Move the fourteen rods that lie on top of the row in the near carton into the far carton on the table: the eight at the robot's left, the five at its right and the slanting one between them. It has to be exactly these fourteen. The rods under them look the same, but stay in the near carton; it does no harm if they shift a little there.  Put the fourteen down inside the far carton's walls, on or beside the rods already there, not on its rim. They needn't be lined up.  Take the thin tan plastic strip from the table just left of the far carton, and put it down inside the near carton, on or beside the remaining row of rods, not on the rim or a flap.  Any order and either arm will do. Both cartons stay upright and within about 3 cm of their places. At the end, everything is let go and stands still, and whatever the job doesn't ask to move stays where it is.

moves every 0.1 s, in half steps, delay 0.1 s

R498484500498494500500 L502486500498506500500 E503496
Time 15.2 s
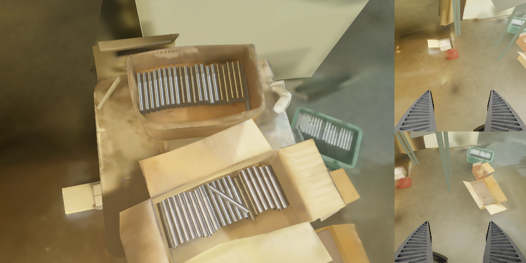C572 R588733137502585552600498498119e574629018 L466731142500585553600501499119e455628021 E500533

R496470500498488500500 L504472500498512500500
R490434502494476498500 L508436500494524502500
R488406502490464496500 L512408498492534504500
R492384508492458494500 L508386502492540506500
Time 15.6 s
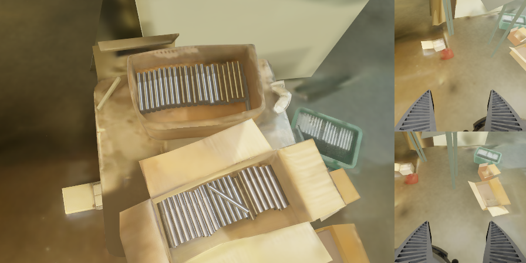C572 R585721137494588548599499514119e584629020 L469720141508587548598501483119e446625025 E500533

R494376508492456494500 L508378502490544506500
R498376506494452498500 L502376502494548504500
R508422508494474494500 L492422506494526508500
R518422510490476486500e677408610 L486424504490524514500e367354615
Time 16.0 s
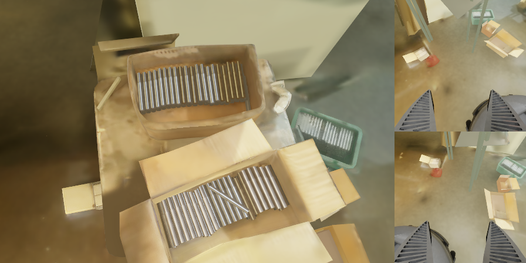C572 R581700138480589542591500542119e609624030 L473700141521589541589500455119e425613037 E500533

R504394502486464488500e679370636 L498394500486534512500e375312641
R510352504486450486500e684328656 L492354502484548514500e384272655
R520326502484450484500e664298664 L486328506484544514500e410250657
R532314508488458482500e624288655 L474314520484532512500e443252641
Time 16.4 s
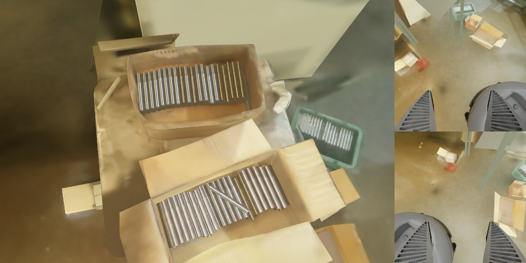C572 R573686133473593526577505564119e630607047 L482686136527593526576496435119e411591055 E500533

R526314510488478484500e577296641 L480312532482502506500e479296618
R508316506486492484500e539306630 L496308542480476502500e503332600
R496320500484500484500e515312620 L516316536478466498500e517352590
R488316494484502484500e499320610 L528316530476462496500e525354582
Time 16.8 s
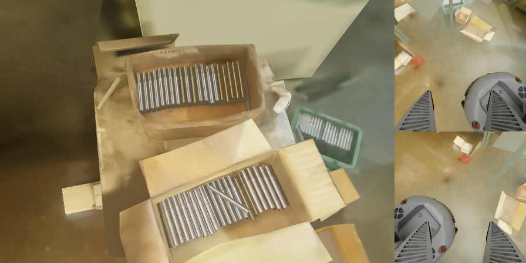C572 R571665129477596512570508571119e641581068 L483666136526596514576489437119e408565073 E500533

R492338500488504486500e493344586 L526336534480464496500e525370566
R494362508494504488500e491368562 L516360538486468498500e520386548
R498406524502502492500e494414536 L504402538496478500500e514424526
R498448538510500498500 L498444542508492502500
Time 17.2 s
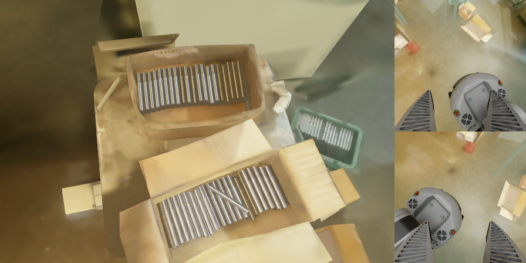C572 R570644127483598505571508570119e640563079 L487645139525596508586482452119e411551081 E500533

R500490510 L500488510
L502496502
hold
hold
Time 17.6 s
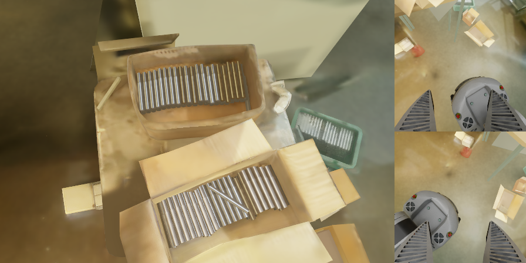C572 R570643128483598506571508570119e640559081 L487644140525596510586483452119e411547082 E500533

hold
B505500500
B510501501
B515501501
B519501502
B521502502
B521502502
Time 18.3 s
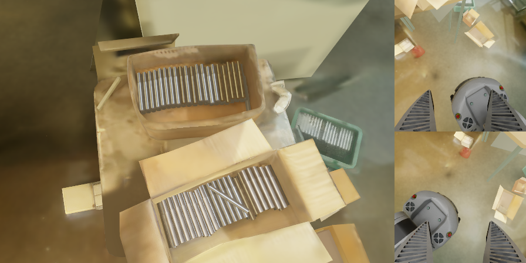C572 R570643131483598506571508570119e640559084 L487644143525596510586483452119e411547085 E500533

B521503502
B521503502
B521504502
B521504502
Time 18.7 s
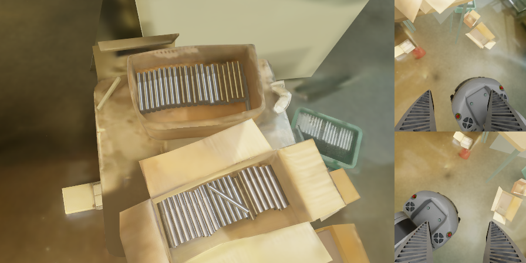C572 R569643136483598506571508570119e640559089 L487644148525596510586483453119e411547089 E500533

B521504503
B521504503
B521504503
B522504502
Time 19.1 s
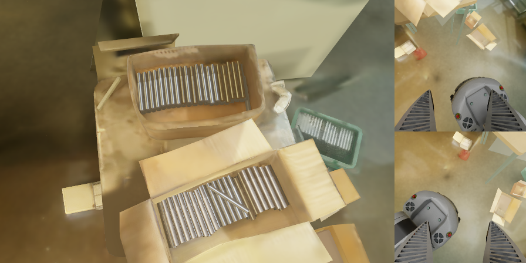C572 R568643141483598506570508571119e639559094 L486644153525596510587483453119e410547094 E500533

B522504502
B522504502
B521504502
B521505502
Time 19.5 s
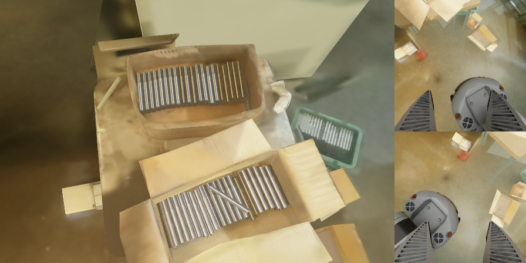C572 R568643147483598506570508571119e638559100 L485644158525596510587483453119e409547098 E500533

B521505502
B521505502
B521504503
B521504503
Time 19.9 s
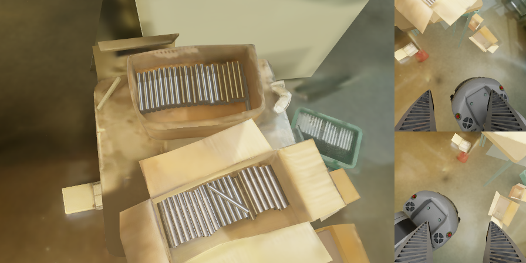C572 R567643152483598506570508571119e638559105 L484644162525596510587483454119e409547102 E500533

B521504503
B521504502
B522504502
B522504502
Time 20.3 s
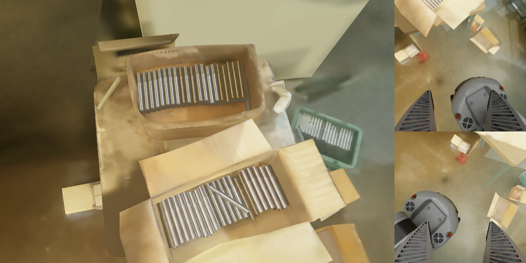C572 R566643156483598506569508572119e637559110 L483644167525596510587483454119e408547107 E500533

B522504502
B522504503
B521504503
B521505502
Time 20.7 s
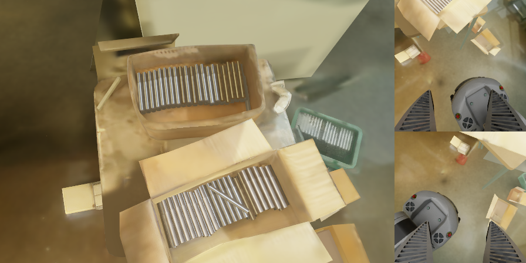C572 R565643162483598506569508572119e636559116 L482644172524596510587483455119e407547111 E500533

B521505502
B521505502
B521504502
B521504503
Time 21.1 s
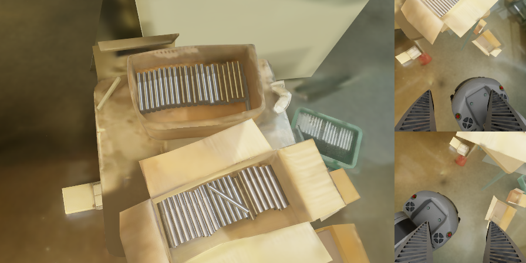C572 R564643167483598506569508572119e635559121 L481644176524596510588483455119e406547115 E500533

B521504503
B521504503
B522504502
B522504502
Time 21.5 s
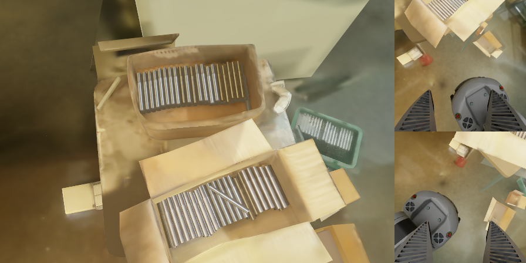C572 R563643172483598506569508572119e634559126 L480644181524596510588483455119e405547120 E500533

B522504502
B522504502
B521504503
B521504503
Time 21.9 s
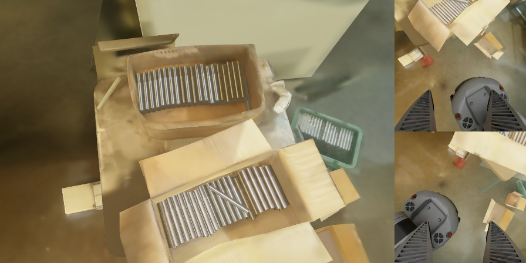C572 R562643177483598506568508573119e634559132 L479644186524596510588483456119e405547124 E500533

B521504503
B521505502
B521505502
B521505502
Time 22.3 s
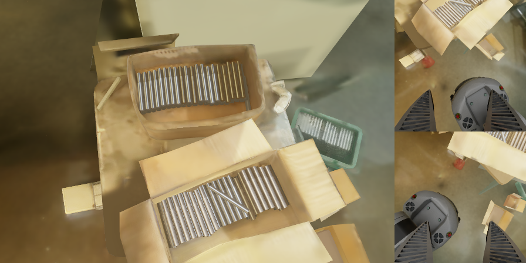C572 R561643182483598506568508573119e633559137 L478644190524596511588483456119e404547128 E500533

B521504502
B521504503
B522504503
B522504503
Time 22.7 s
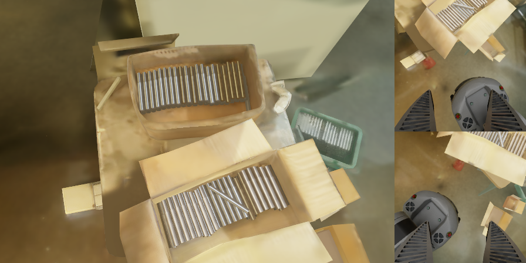C572 R560643187483598505568508573119e632559142 L477644195524596511588483456119e403547133 E500533

B522504502
B522504502
B521504502
B521504502
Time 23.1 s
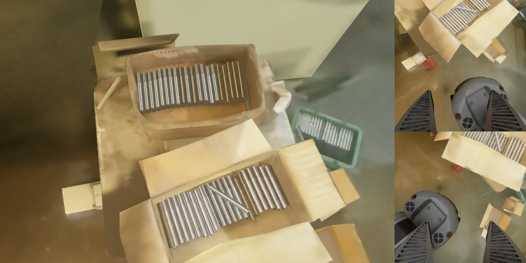C572 R559643192483598505567508574119e631559148 L475644200524596511589483457119e402547137 E500533

B521504502
B521504502
B521504502
B521504503
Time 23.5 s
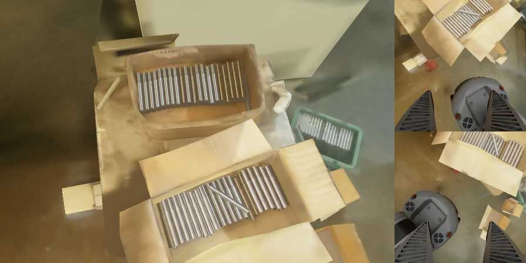C572 R558643197483598505567508574119e630559153 L474644204524596511589483457119e401547141 E500533

B521504503
B522505503
B522505502
B522505502
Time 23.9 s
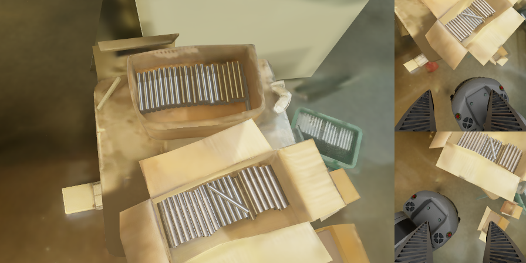C572 R556643202483598505567508574119e629559158 L473644209524596511589483458119e400547146 E500533

B522504502
B521504502
B521504502
B521504503
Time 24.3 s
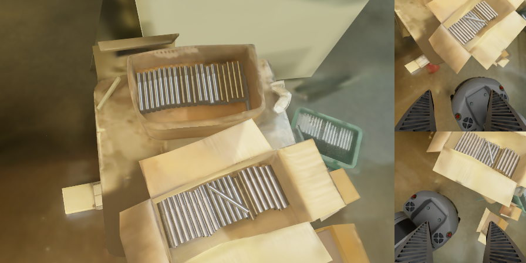C572 R555643207483598505566508574119e628559163 L472644214524596511589483458119e399547150 E500533

B521504503
B522504503
B522504503
B522504502
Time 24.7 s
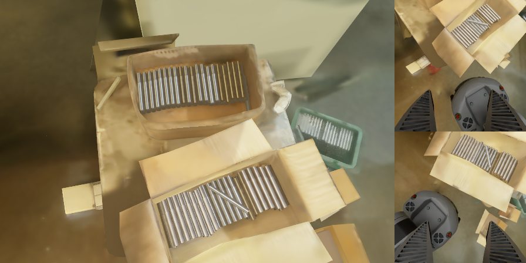C572 R554643212483598505566508575119e627559169 L471644218524596511589483458119e399547154 E500533

B522504502
B521504502
B521504502
B521504502
